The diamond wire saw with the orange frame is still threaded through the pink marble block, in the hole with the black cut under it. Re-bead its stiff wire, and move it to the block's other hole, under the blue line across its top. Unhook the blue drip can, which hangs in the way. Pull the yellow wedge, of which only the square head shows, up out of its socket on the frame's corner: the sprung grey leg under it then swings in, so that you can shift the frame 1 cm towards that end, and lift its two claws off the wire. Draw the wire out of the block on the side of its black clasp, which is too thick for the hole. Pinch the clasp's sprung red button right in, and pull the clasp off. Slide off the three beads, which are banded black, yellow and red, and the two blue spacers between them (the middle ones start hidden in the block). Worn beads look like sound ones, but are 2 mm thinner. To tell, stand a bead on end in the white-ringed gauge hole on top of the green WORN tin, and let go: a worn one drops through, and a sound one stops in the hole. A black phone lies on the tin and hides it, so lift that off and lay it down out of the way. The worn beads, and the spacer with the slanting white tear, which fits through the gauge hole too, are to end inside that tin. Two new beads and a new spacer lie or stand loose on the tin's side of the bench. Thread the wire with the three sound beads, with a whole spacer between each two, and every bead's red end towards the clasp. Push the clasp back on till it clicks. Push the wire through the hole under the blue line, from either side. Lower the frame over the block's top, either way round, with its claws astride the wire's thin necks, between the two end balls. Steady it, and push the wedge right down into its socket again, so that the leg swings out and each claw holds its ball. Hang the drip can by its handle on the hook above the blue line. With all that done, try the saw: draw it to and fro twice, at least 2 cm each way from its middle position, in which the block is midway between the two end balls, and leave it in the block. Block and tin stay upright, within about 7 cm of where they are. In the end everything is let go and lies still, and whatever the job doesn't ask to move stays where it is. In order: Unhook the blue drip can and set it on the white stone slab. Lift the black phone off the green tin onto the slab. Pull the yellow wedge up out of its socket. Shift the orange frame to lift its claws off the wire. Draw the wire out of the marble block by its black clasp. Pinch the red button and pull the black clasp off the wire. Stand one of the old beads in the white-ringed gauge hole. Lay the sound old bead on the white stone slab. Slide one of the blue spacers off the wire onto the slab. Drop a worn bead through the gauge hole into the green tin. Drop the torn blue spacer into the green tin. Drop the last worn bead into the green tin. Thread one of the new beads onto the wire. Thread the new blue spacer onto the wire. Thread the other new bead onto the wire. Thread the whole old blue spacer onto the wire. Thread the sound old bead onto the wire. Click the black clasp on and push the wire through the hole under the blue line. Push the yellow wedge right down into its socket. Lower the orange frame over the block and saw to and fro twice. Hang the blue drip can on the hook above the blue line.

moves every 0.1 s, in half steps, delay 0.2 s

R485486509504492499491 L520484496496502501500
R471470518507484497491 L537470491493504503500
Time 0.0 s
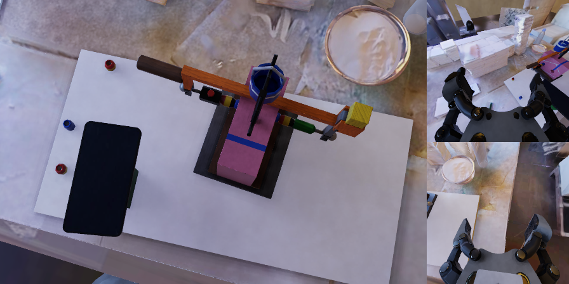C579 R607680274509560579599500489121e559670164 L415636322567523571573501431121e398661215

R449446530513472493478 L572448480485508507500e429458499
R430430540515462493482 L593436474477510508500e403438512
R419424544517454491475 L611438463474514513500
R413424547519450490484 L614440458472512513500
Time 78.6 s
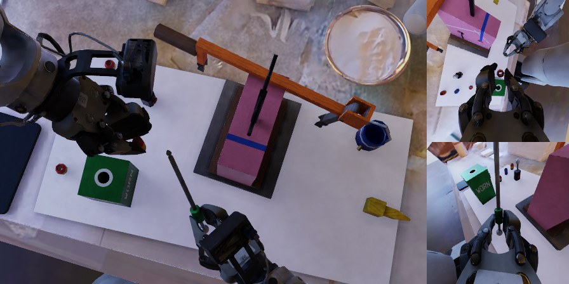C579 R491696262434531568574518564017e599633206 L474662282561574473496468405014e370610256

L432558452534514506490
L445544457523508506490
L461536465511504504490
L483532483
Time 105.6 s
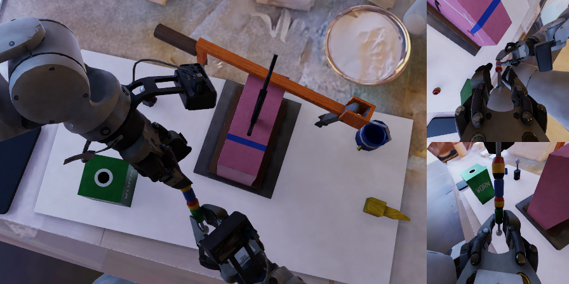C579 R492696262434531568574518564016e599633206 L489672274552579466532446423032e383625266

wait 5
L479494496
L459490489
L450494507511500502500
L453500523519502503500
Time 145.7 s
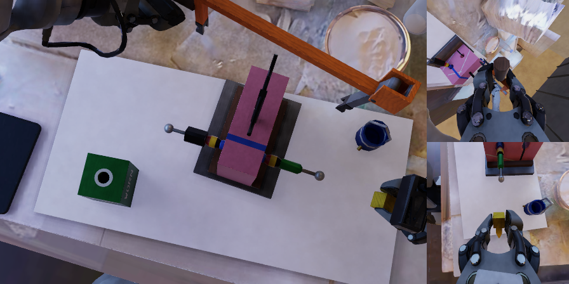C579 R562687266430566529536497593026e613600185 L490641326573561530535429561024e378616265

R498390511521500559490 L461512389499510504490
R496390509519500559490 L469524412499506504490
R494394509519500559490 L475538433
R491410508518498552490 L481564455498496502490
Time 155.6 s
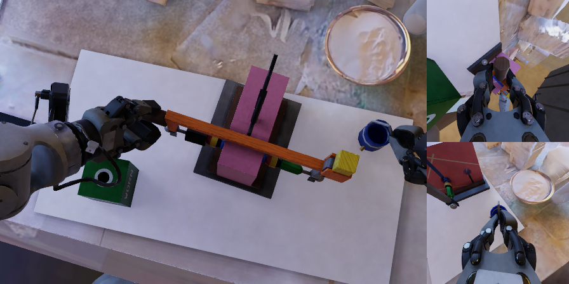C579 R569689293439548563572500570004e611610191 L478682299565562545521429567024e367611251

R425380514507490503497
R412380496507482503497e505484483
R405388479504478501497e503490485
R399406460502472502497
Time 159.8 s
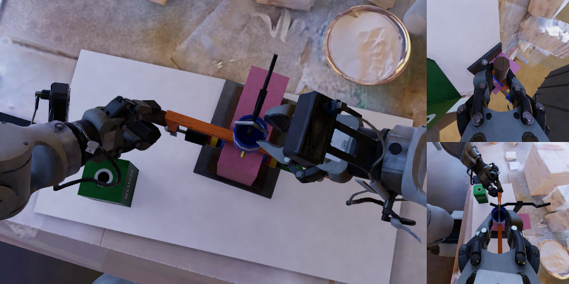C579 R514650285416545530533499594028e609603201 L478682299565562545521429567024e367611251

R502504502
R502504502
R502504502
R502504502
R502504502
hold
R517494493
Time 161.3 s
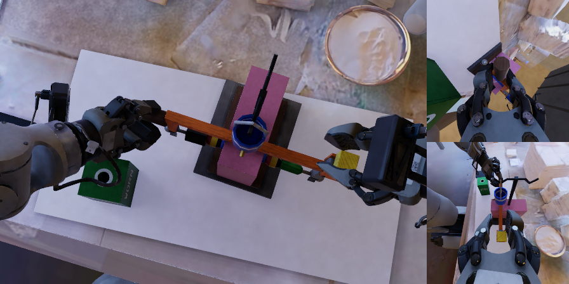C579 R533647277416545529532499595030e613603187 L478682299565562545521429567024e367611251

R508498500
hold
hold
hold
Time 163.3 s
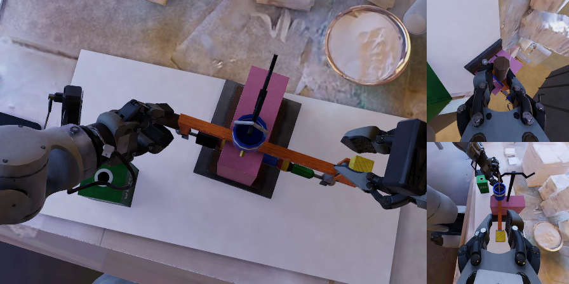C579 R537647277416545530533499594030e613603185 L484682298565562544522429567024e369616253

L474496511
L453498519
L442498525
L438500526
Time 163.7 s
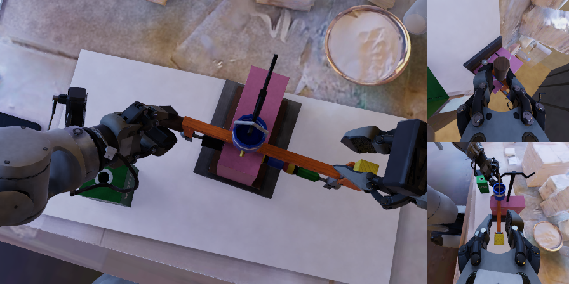C579 R537647277416545530533499594030e613603185 L483681297566561543522429567024e369616252

L440500526
L453500521
L465500519
L497500507
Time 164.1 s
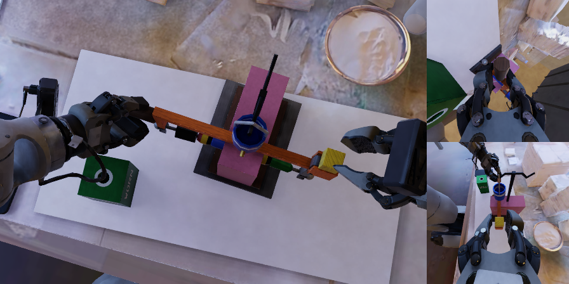C579 R537647277416545530533499594030e613603185 L473681301566561543522429567024e365606250

L524500498
L546496487
L556496483
L558494483
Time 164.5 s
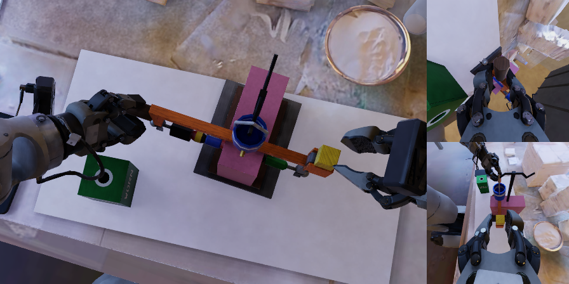C579 R537647277416545530533499594030e613603185 L473682301565562544522429567024e365607250

L556494481e521566502
L544494486e518556499
L531496490
L498496502
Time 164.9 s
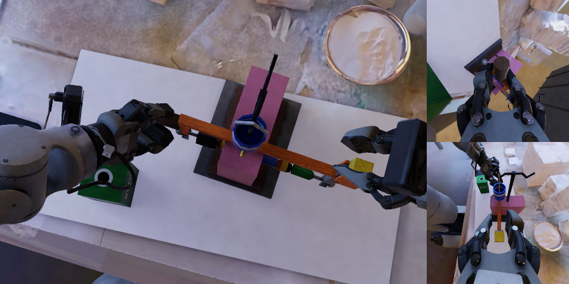C579 R537647277416545530533499594030e613603185 L484682298565562544523429567024e369618252

L474496511
L453496519
L444498525
L440500528
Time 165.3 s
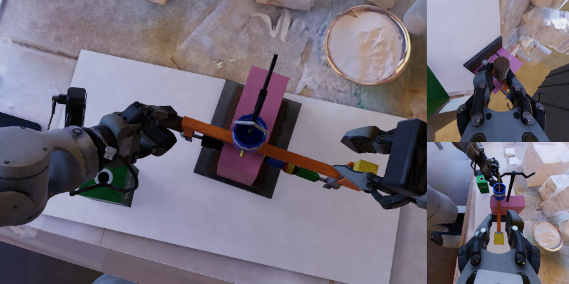C579 R537647277416545530533499594030e613603185 L483681297566561543522429567024e368617251

L440500526
L453500521
L465500517
L501500504
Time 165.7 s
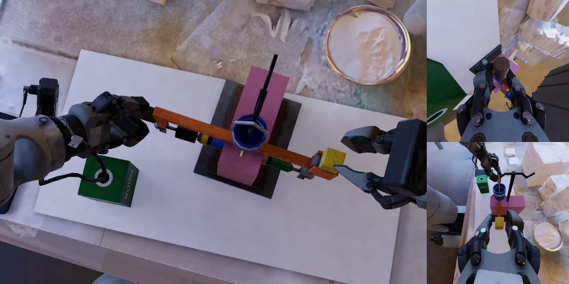C579 R537647277416545530533499594030e613603185 L473681301566561543522429567024e365607249

L531502494
L547498489
L542498488
L523496494
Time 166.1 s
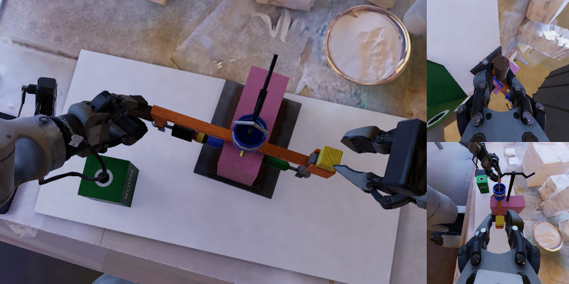C579 R537647277416545530533499594030e613603185 L474682301565562544522429567024e365608249

L508496499
L500496502
L500496502
L500496502
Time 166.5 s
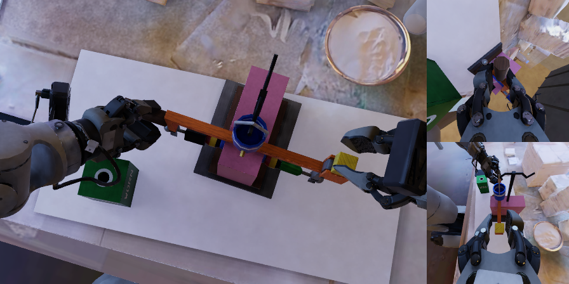C579 R537647277416545530533499594030e613603185 L478682299565562544522429567024e366613250

L502496502
L502496502
L500498502
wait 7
L500498502500500500523
L500498502500500500523
L500500502500500500519
L500502500500500500505
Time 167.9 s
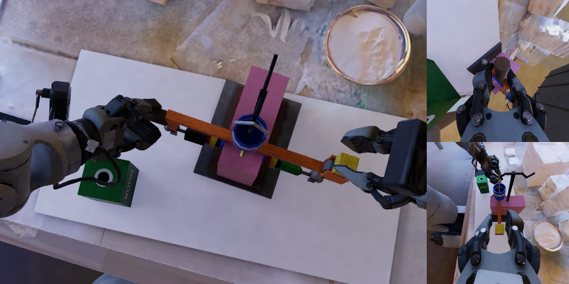C579 R537647277416545530533499594030e613603185 L478681300565561544522429567034e366613250

L498502500
hold
L496502501
L496502501
L496504501
L486492492
L475480486
L461476485
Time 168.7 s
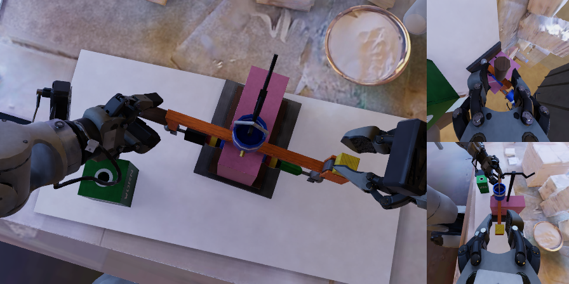C579 R537647277416545530533499594030e613603185 L478681299566561544521428566045e366611250

L449476489
L442484503
L438492516
L450498516
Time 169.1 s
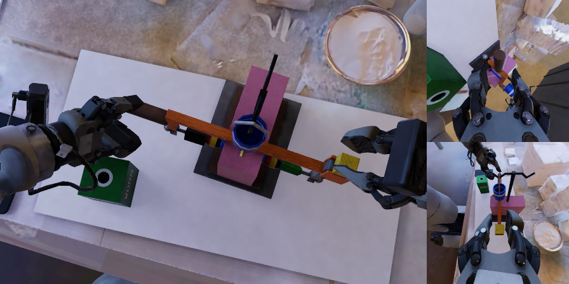C579 R537647277416545530533499594030e613603185 L471675297567560544521428566045e363598248

L461502511
L480504504
L489506504
L496504501
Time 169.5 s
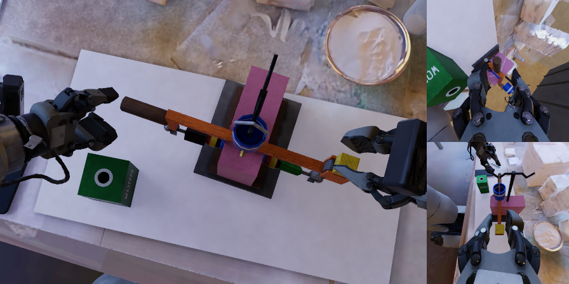C579 R537647277416545530533499594030e613603185 L463674299566560544522428566045e363588246

L496504501
L496504501
L496504501
L496504501
L496504501
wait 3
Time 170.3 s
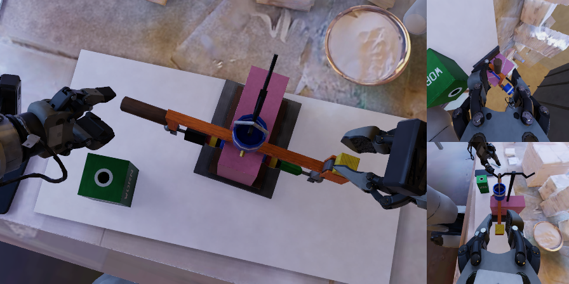C579 R537647277416545530533499594030e613603185 L462674300566561544522429566045e363587246

hold
hold
hold
hold
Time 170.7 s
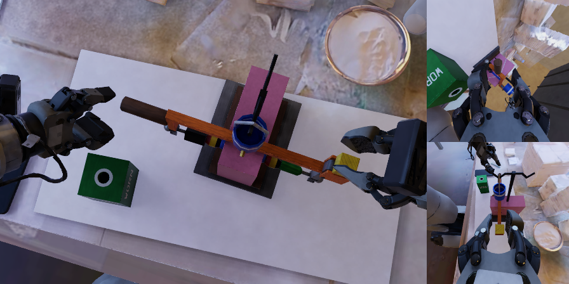C579 R537647277416545530533499594030e613603185 L462674300566561544522429567045e363587246

hold
hold
hold
hold
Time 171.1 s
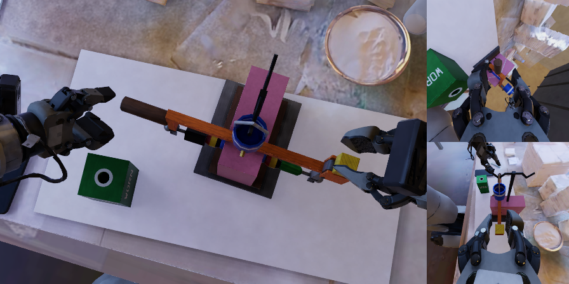C579 R537647277416545530533499594030e613603185 L462674300566561544522429567045e363587246

hold
hold
hold
hold
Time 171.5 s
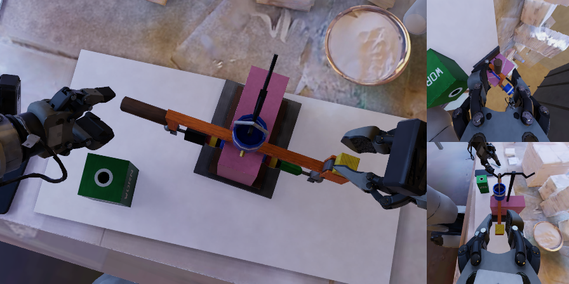C579 R537647277416545530533499594030e613603185 L462674300566561544522429567045e363587246

done
